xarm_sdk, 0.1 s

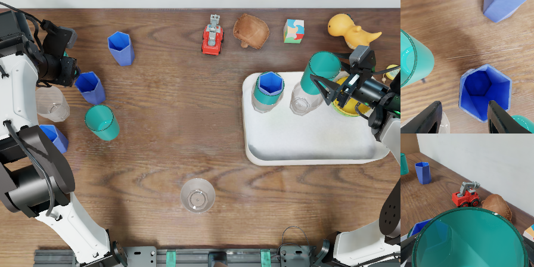R 433 -248 211, 65 74 -18, 75 -66 2, 73. L 460 374 148, 41 -14 -90, -28 -96 2, 37. Camera 35 51 906, 32 -1 -95, -1 -100 1
right.set_servo_cartesian([432.8, -247.6, 211.4, 175.2, -79.6, 53.6])
right.set_gripper_position(673)
left.set_servo_cartesian([459.8, 373.6, 148.2, 178.8, -25.8, -15.5])
left.set_gripper_position(345)

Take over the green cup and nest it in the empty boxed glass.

right.set_servo_cartesian([424.1, -248.7, 199.7, 185.0, -79.4, 44.5])
right.set_gripper_position(555)
left.set_servo_cartesian([458.9, 378.6, 130.1, 178.1, -23.9, -14.7])
left.set_gripper_position(349)
